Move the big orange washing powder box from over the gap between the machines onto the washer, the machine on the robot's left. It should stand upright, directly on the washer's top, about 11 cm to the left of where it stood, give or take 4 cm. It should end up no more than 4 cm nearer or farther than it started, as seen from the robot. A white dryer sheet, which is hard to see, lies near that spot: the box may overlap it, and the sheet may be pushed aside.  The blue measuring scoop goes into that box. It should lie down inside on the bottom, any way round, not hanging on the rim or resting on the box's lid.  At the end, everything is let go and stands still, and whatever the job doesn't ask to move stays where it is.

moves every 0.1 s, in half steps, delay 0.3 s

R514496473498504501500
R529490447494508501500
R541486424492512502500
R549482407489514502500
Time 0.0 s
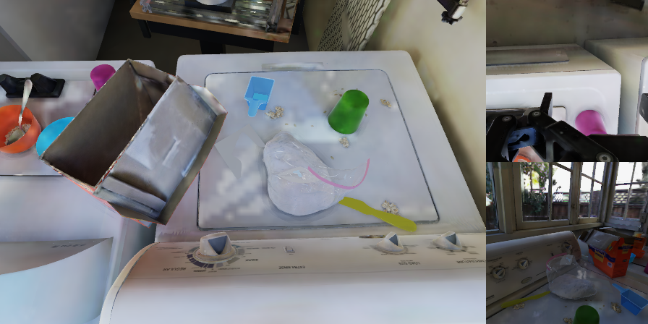C564 R403580407506600504600494498088e464479499

R548480401489516502500
R545480400489516502500
R543482402489516502500
R543482402491518501500
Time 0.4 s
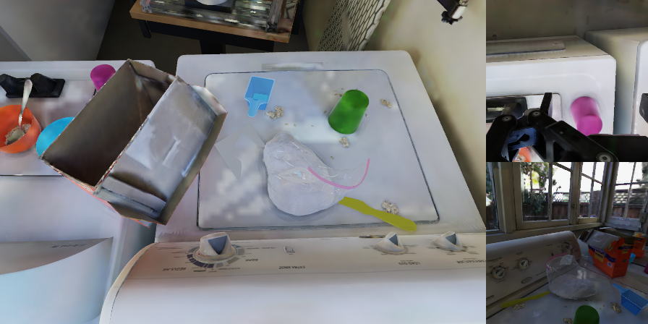C564 R409579398504600500600496495088e464479498

R543482402490518499500
R544482399490518499500
R544484399488516500500
R544484399489516502500
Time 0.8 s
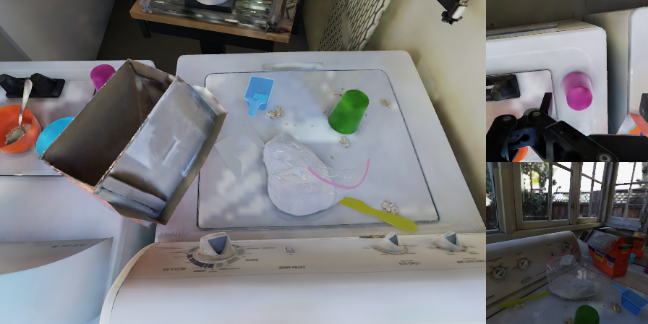C564 R416576385502600495599497489088e464479493

R547486399491516501500
R547488399490518499500
R546488398490518499500
R546490398490518499500
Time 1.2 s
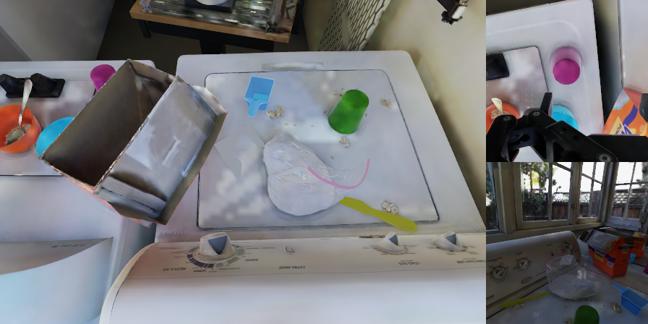C564 R423574373500600490599498484088e464479488

R546492398490518499500
R548494397490516499500
R548496397490516499500
R547498395490516499500
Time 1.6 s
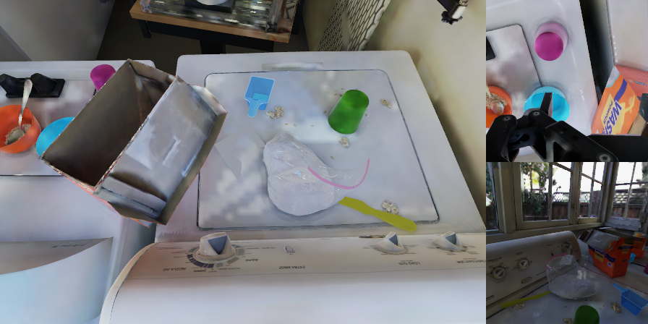C564 R430573360498599485597498477088e464479481

R543498402491516501500
R531500423493514500500
R524500432494512501500
R516500441494510501500
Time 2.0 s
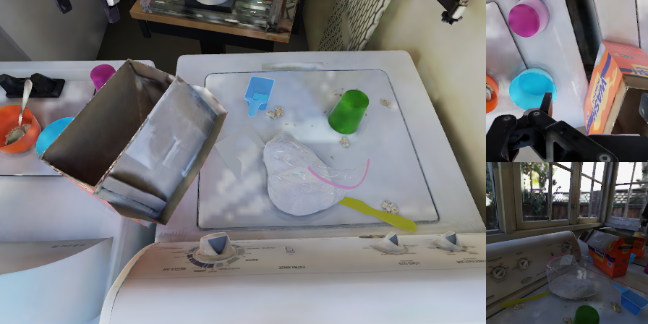C564 R437572347497598481596497471088e465480474

R515498447495510503500
R513498452497508502500
R512498458498508504500
R508498463498506504500
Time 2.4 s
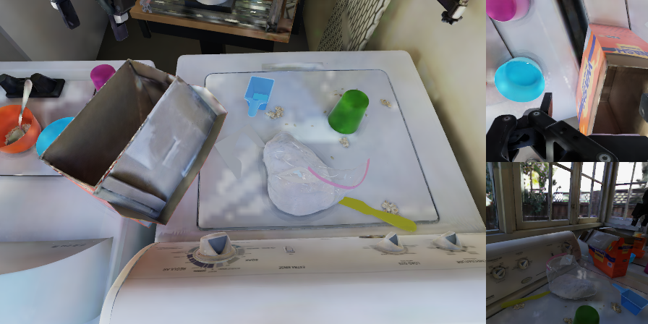C564 R442573338496597478594496467088e465482468

R505498466498506504500
R505498469498506504500
R505498469498506504500
R505498469498506504500
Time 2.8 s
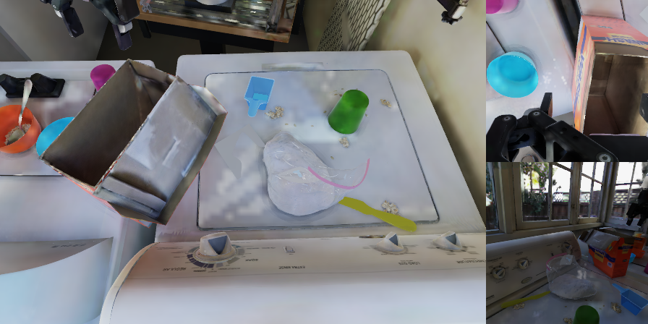C564 R444573334496597476594496465088e465483465

R502500476498504504500
R500500481
R496500486
R497498488
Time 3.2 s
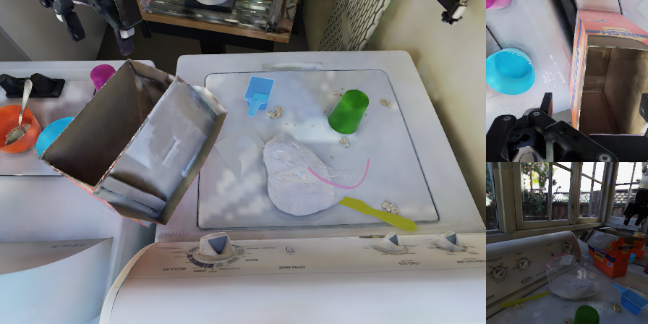C564 R445573331495597476593495464088e465483463

R496496489
R496496489
R498498489
R500500493
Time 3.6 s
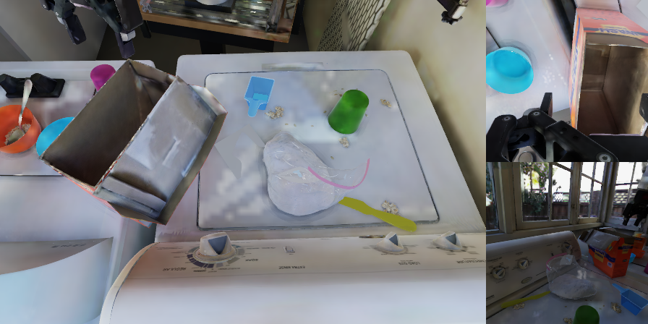C564 R445573330495597475593496463088e465484462

R500502496
hold
hold
hold
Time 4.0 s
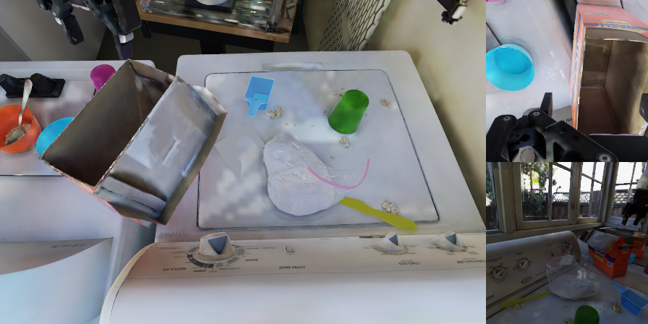C564 R445573329493597475593497463088e465484461

hold
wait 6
R486514480500500500460
R475530459500500500460
R477532458500500500460
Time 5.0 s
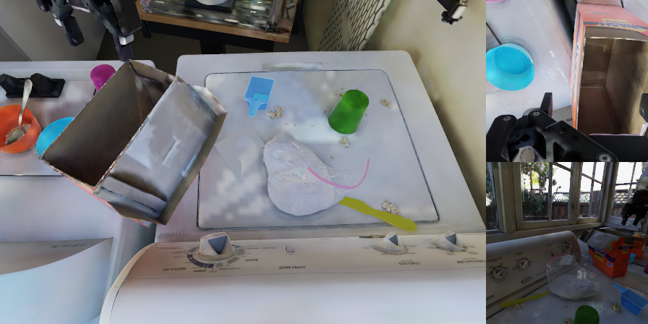C564 R445573329493597475593497462088e465484461

R471544445500500500460
R471550440502498499462
R474542445501498497471
R479542450501496497481
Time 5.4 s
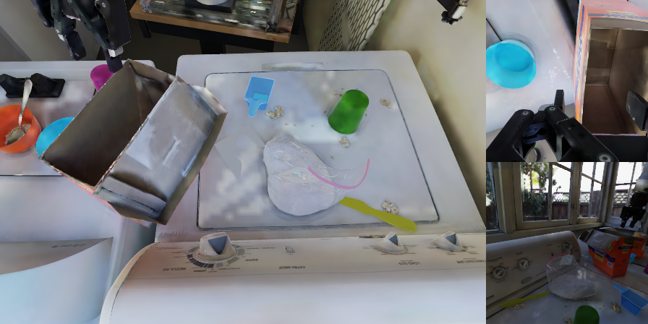C564 R443575326492597475592497461062e465486457

R484540458501496497490
R490536464500496496500
R495528473500494496500
R496524477498494497500
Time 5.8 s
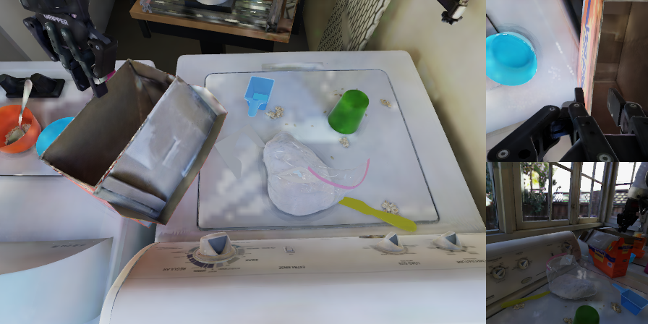C564 R439582319491597476592498460030e464489450

R499522482500494496500
R501520486500496496500
R499522487500496496500
R499522487499496494500
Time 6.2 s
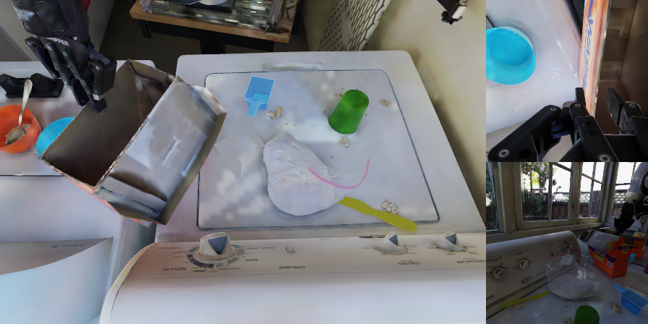C564 R437586316491597476592499460029e463492446

R499522487499496494500
R500518488499496494500
R503512489499494494500
R504506491499494494500
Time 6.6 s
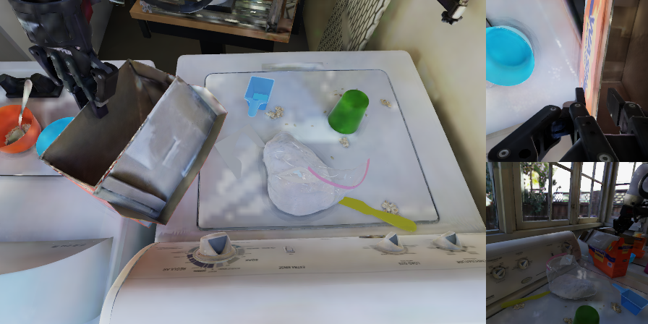C564 R437589315491597476592499460029e463493444

R505502492499494494500
R505502492499496494500
R504502495499496494500
R502504496
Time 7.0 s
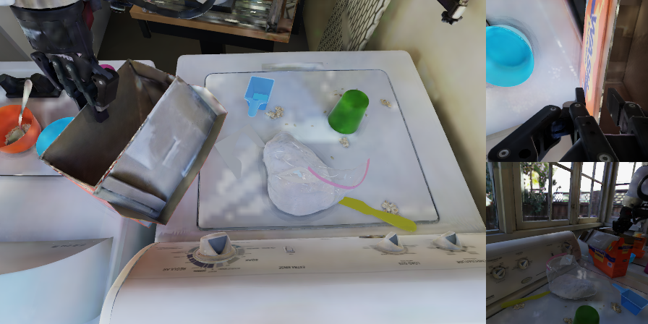C564 R437590315491597476592499460029e463494443

R502504496
R502502496
R503502498
hold
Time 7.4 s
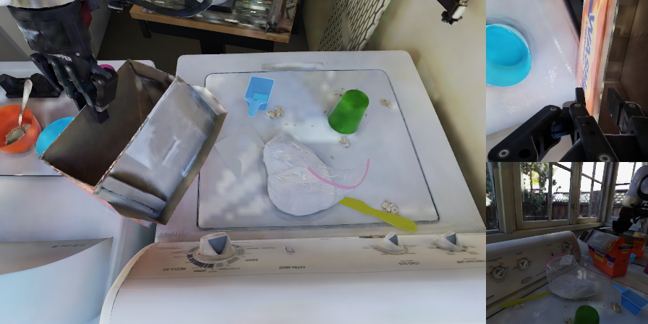C564 R437591314493597475592497461029e462494443

hold
hold
hold
hold
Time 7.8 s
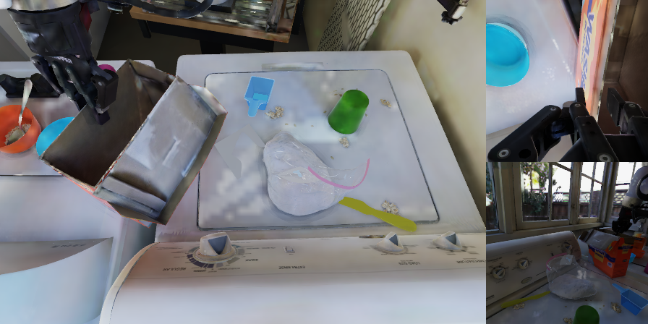C564 R437591314494597475592496462029e462494443

R499498503501500502470
R501498502501500502470
R501498502501500502473
R501498502501500502482
R499500503501500502491
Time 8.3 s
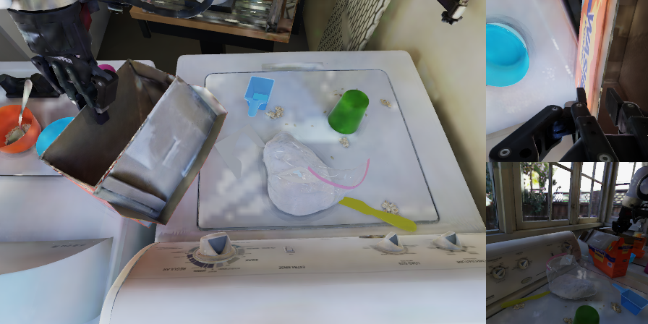C564 R437591314494597475592496462022e462494443

R499500503501500502495
R499500503501500502495
R499500503501500502495
hold
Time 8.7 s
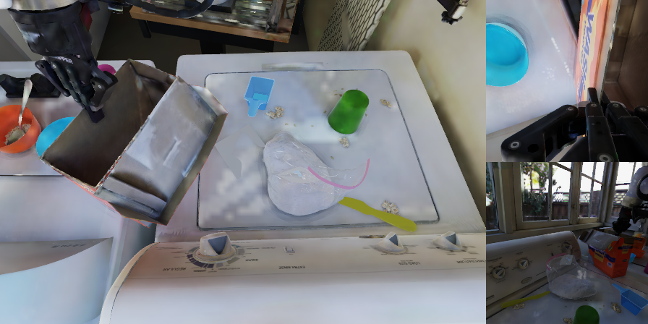C564 R437591314494597475592496462004e462494443

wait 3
R501478502
R504456502
R534452498501490497495
R563450497499478494495
R569462498499476494495
R579474499498472492495
R577482500498472489495
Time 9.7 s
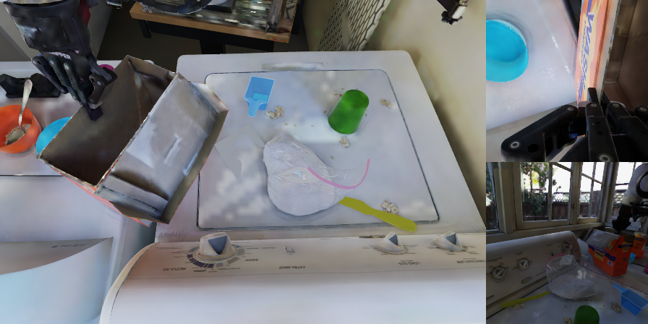C564 R439588313493597475593497465004e463494443

R575488501497472488495
R567488502497474488495
R547488504498482489495
R535496504499486491495
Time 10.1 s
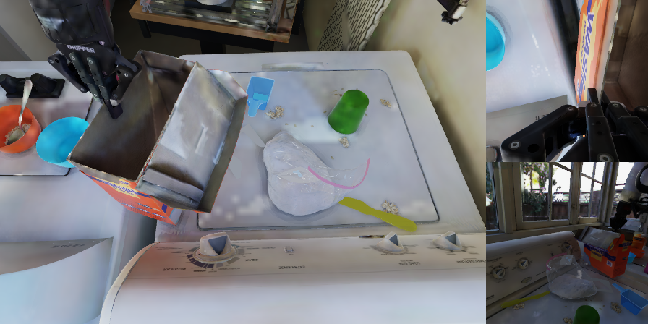C564 R450585312498597474597496477004e464493444

R529502506499490491495
R527506507499490491495
R526510505499492491495
R525512503499492491495
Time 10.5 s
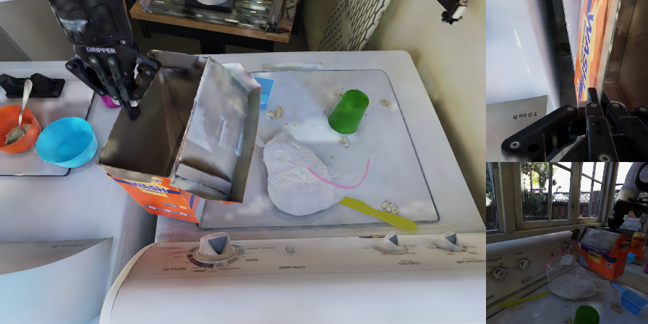C564 R456585311502596474599494486004e465493444

R524512502498492492495
R525512499498492492495
R523510496497494490495
R517506494495496491495
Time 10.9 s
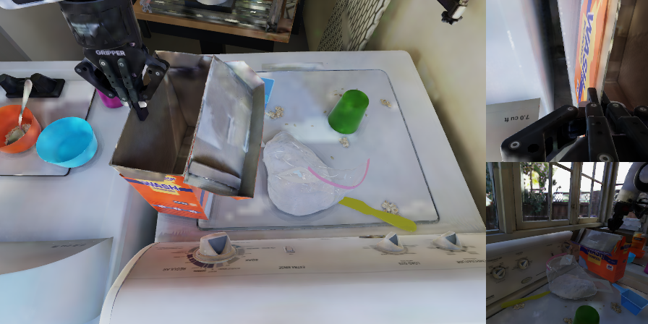C564 R459587312503597475599494490004e465493444

R513502495495498491495
R509498495496498493495
R509498495496500493495
R509498495496500493495
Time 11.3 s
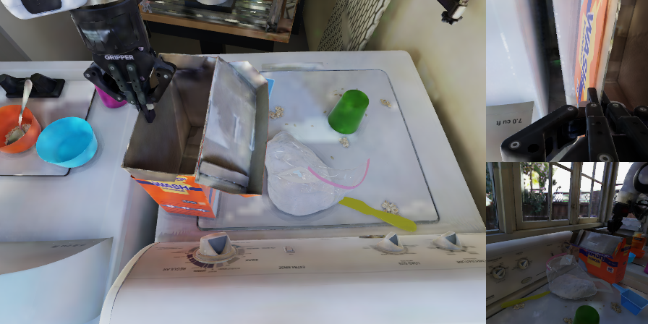C564 R461589312505597476599493492004e465494443

R509498495496500493495
R507498496494498494495
hold
hold
R498498504
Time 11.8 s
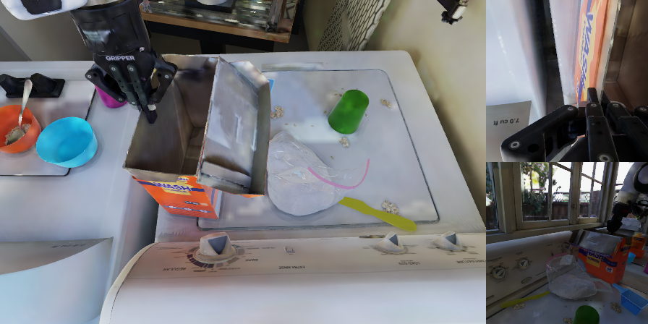C564 R462588312507596475599491493004e465494443

R498496504
R498496504
R499496503
R500496504
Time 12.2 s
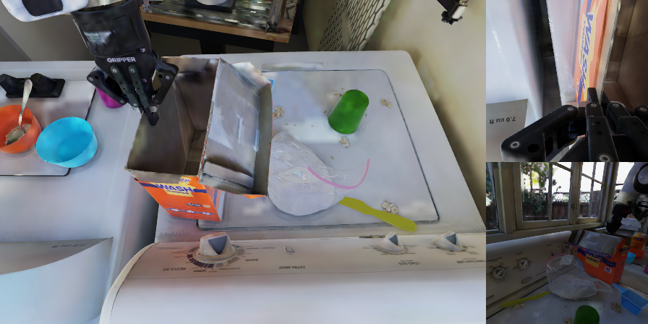C564 R462589311508596473599490494004e465494443

R502496503
R500496504
R500498504
R499498503
hold
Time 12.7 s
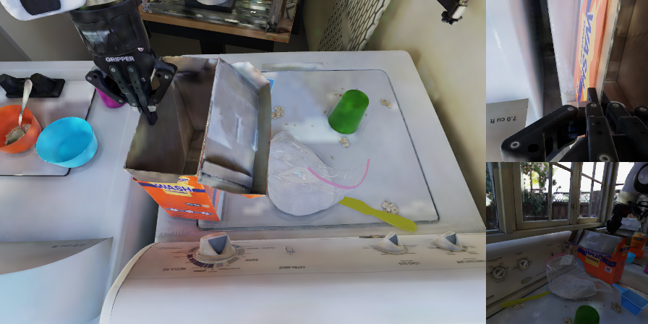C564 R462589311508596473599490494004e465494443

hold
hold
hold
R500506500
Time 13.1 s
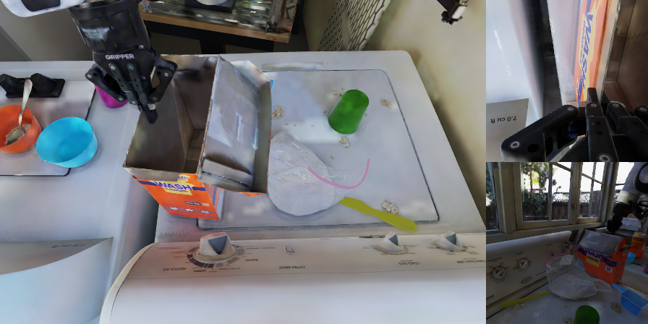C564 R462588312508596473599490494004e465493444

R500512500
R499516498
R501520497
R500520496
R500522493
R499524491
R500526493
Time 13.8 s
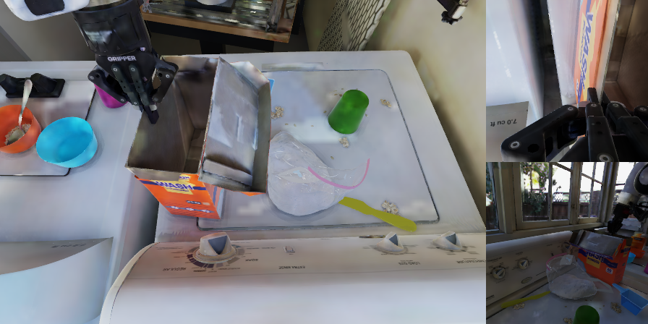C564 R462590312508596473599490494004e465493444

R500526493
R500526493
R503524493
R503524493
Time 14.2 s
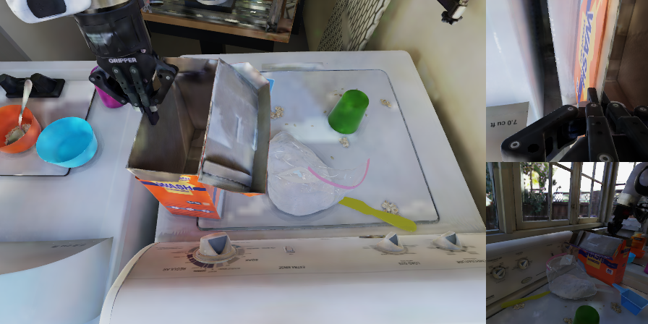C564 R462590312508596473599490493004e465493444

R503524493
R503524493
R500500500500500500495
R500500500
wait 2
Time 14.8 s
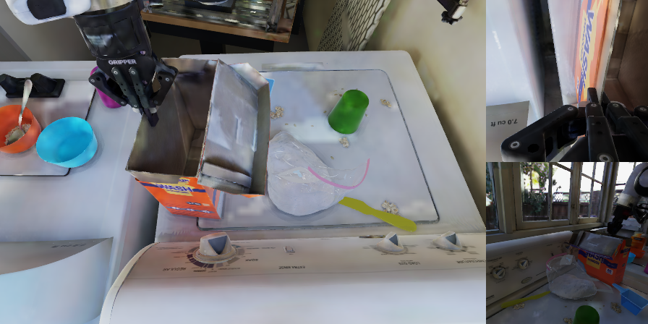C564 R461591312508596472599490493004e465493444

R500500500500500500524
R500500500500500500524
R500500500500500500522
R500498500500500500514
R499498498500500500505
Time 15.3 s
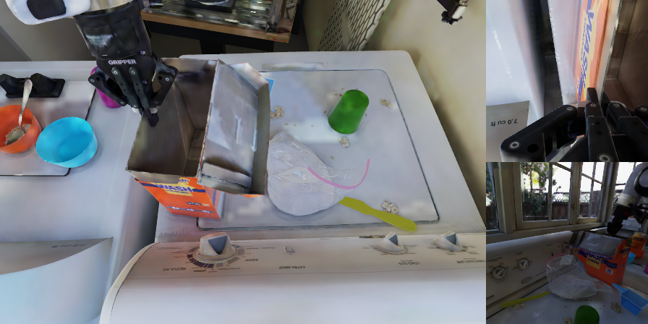C564 R461591312508596472599490493009e465493444

hold
hold
hold
hold
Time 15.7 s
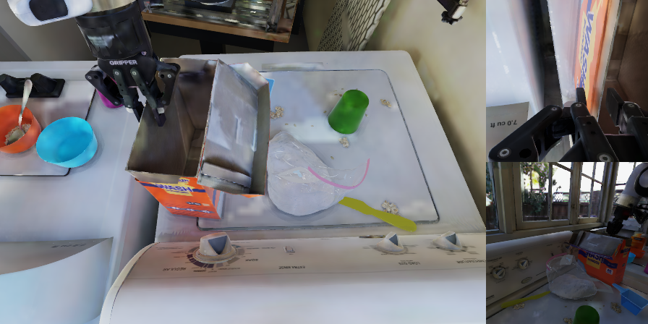C564 R462591312508596472599490493028e465493444

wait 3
R496462509
R492428519
R498400536
R502386555
R520406568502516496500
R533432578503532493500
R551470588505546490500
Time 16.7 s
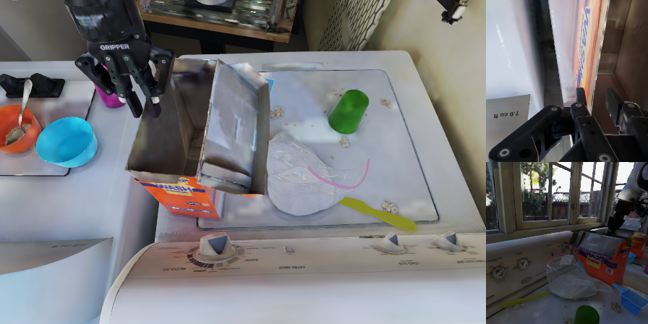C564 R461583313508595471599490494028e465491447

R565494596507554489500
R550504580506542494500
R547504579504544495500
R547504579502548496500
